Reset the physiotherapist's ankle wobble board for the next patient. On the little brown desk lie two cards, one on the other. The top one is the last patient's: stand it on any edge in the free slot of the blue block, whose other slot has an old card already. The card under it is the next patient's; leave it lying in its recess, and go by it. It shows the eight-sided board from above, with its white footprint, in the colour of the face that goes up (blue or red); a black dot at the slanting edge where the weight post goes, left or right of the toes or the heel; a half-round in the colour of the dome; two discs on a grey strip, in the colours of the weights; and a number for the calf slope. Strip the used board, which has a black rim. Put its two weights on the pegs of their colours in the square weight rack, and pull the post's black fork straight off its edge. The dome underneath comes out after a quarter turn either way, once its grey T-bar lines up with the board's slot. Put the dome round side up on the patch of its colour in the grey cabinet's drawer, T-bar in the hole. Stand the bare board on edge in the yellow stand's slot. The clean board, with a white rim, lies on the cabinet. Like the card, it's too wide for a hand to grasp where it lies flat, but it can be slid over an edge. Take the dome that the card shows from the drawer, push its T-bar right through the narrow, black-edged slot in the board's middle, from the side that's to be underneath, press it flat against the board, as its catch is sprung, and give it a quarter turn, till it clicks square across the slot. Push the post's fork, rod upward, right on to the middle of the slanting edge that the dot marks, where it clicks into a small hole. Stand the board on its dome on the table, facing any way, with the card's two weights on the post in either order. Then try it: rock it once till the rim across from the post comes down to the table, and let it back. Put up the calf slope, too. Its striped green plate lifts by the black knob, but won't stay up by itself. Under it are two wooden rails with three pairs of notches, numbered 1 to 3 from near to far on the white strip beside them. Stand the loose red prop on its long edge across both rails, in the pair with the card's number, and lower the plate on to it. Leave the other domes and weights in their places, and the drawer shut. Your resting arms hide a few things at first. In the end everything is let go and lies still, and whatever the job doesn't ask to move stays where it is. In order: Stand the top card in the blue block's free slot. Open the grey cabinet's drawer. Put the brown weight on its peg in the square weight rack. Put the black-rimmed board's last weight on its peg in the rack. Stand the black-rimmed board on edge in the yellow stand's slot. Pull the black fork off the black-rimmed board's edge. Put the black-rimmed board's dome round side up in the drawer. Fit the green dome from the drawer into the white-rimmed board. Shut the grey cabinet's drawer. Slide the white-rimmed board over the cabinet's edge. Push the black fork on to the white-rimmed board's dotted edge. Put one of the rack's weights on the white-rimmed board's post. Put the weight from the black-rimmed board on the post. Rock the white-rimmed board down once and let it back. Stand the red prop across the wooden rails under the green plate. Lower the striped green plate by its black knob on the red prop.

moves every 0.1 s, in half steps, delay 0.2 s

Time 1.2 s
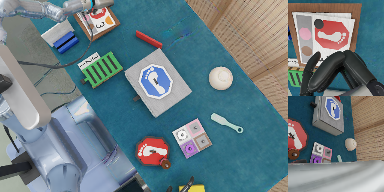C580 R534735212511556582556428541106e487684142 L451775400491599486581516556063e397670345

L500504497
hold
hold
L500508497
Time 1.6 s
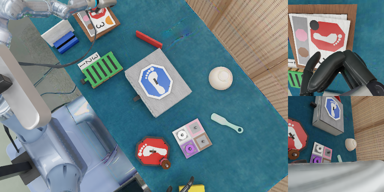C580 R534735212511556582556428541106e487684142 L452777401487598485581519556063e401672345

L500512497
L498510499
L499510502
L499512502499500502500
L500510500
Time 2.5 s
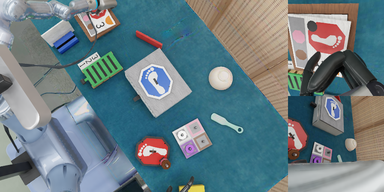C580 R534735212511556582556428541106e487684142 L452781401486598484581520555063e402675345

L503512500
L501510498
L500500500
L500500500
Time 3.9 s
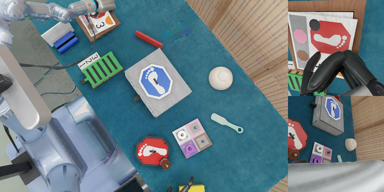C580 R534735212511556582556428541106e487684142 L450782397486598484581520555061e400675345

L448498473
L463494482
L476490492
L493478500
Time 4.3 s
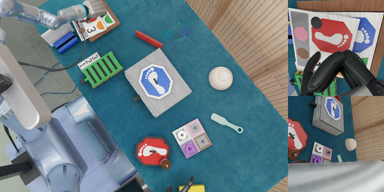C580 R534735212511556582556428541106e487684142 L440782391486598484581521555061e394670346

L498468503
L498470499503504502473
L493478490504508505473
L480488473503516512491
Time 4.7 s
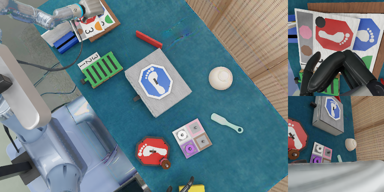C580 R534735212511556582556428541106e487684142 L438778390486598484581520555053e393666345

L472490464507522518500
L453492440508536526500
L438490419510548533500
L433490410510556537500
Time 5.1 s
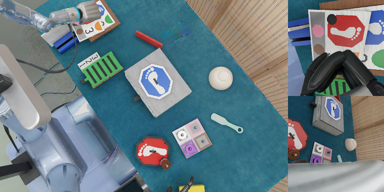C580 R534735212511556582556428541106e487684142 L433775383473596490585528544033e393660344

L436490409510560537500
L450494433512566534500
L464500451513568530500
L485506476517572528500
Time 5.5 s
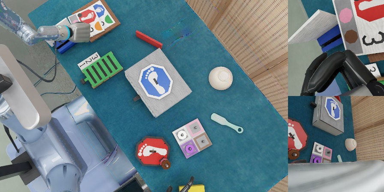C580 R534735212511556582556428541106e487684142 L419774365449585514586550509033e394653341

L497514488517574528500
L505518496518576526500
L504518501519576524500
L506518502519574524500
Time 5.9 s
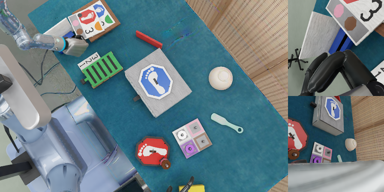C580 R534735212511556582556428541106e487684142 L417776361451570552569568475033e398654340

L506520502519574524500
L506520502520576523500
L503520502522574524500
L505518504522574524500
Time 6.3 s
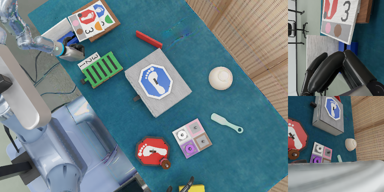C580 R534735212511556582556428541106e487684142 L418779362478553582536583456033e404658340

L509518504520574523500
L506518505522574521500
L508518503523572522500
L505514504518556519500
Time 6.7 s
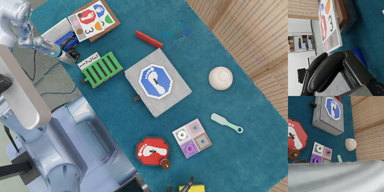C580 R534735212511556582556428541106e487684142 L419783362519538591497592462033e412663338

L505510504513542512500
L503506502506522505500
hold
L504500501
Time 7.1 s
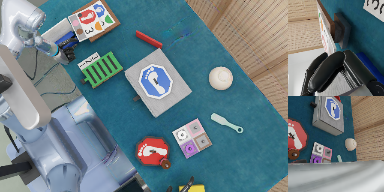C580 R534735212511556582556428541106e487684142 L420785363547532582474594478033e419668336

hold
hold
L508500513500506500500
L514500528500510500500
L522498534500508500500
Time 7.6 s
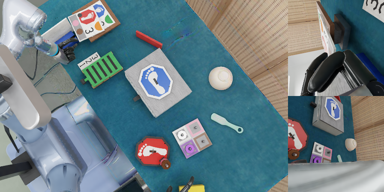C580 R534735212511556582556428541106e487684142 L420785363549532581474594479033e419669336

L530498527
L527496518502502501478
L520494510503502500478
L514482505503502502491
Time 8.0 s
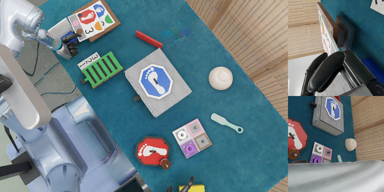C580 R534735212511556582556428541106e487684142 L424785369551532580473594480028e418667336

L511470506
L509460504505502504488
L504458505507502508488
L503474502504500505500
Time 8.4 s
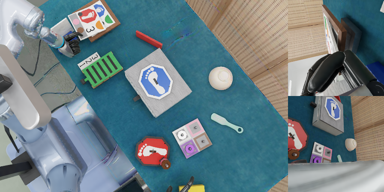C580 R534735212511556582556428541106e487684142 L427781370552531580472594481009e419664334

L503490502
hold
hold
hold
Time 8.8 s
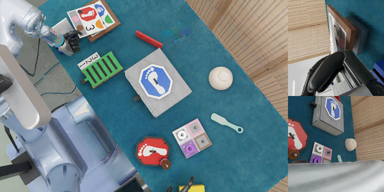C580 R534735212511556582556428541106e487684142 L428777370551531580469594483006e420659332

hold
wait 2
L497480498
L494462495502502501497
L490460497507506508497
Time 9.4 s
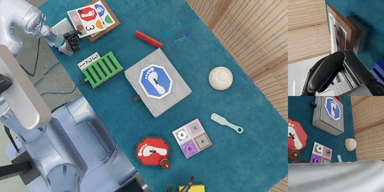C580 R534735212511556582556428541106e487684142 L427776370551531580469594483006e420658331

L487466498509510512497
L475458496516518525497
L462448497524524535497
L451434496527530550497
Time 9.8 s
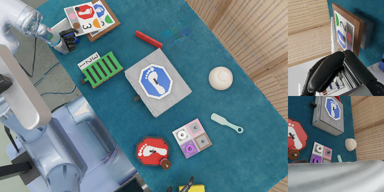C580 R534735212511556582556428541106e487684142 L424769369554531579461592490006e421651326

L442424494528534559497
L448430493525544564497
L449444492519542564497
L454470488511542568497
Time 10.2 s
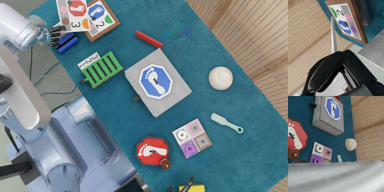C580 R534735212511556582556428541106e487684142 L414756368558538572432571518006e427642312

L454486485509536564497e527514470
L462508484504542565497
L464526478497546570497
L468532479494540565497
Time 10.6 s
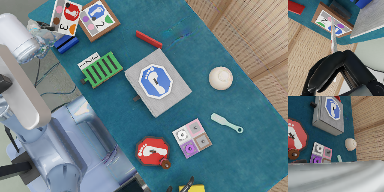C580 R534735212511556582556428541106e487684142 L404751365556560557417532546006e431642303

L467534480492538564497
L472528487493528550497
L480522490494518535497
L486518492495510524497
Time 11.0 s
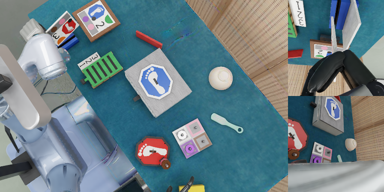C580 R534735212511556582556428541106e487684142 L397757361536584540428499569006e441656298

L490522493498508516497
L495530496498504509497
L497538498
L498526499
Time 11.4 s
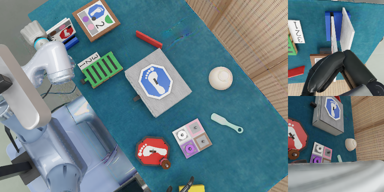C580 R534735212511556582556428541106e487684142 L395761360525590535434490575006e444664297

L497510498
L498504499
hold
hold
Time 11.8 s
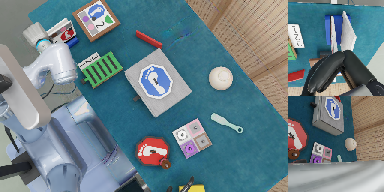C580 R534735212511556582556428541106e487684142 L395764360525591534435489575006e445668297

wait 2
L498506499500500497497
L497510500499500494497
L496514499
L494514501
L497510500
L498510499
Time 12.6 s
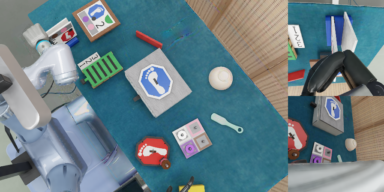C580 R534735212511556582556428541106e487684142 L394767360527590534434491575006e445670297

L500514500
L500512500
L497512498502500497497
L497514498
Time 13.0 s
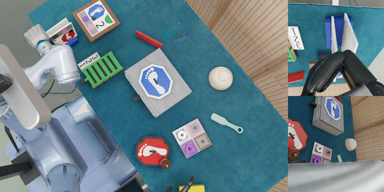C580 R534735212511556582556428541106e487684142 L394769360527590534434491575006e446672297

L495512496
L498510499502500497497
L498514499
L497512498
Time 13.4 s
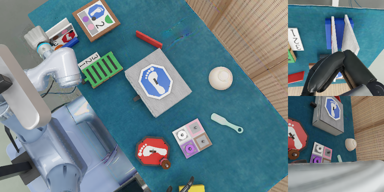C580 R534735212511556582556428541106e487684142 L394771359529589536434491575006e446676296

L500510500502500497497
L500512500
L498512499501502498497
L498506499
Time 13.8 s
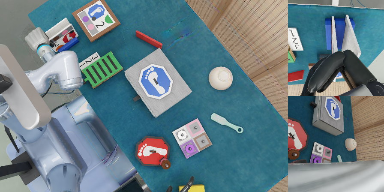C580 R534735212511556582556428541106e487684142 L394774359531588537434492574006e447679295

hold
hold
hold
hold
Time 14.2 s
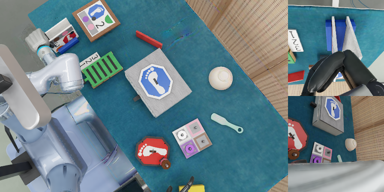C580 R534735212511556582556428541106e487684142 L394775359532587538434492575006e447681294

L499498502500500500523
L499500502500500500523
L500500500500500500515
L500500500500500500505
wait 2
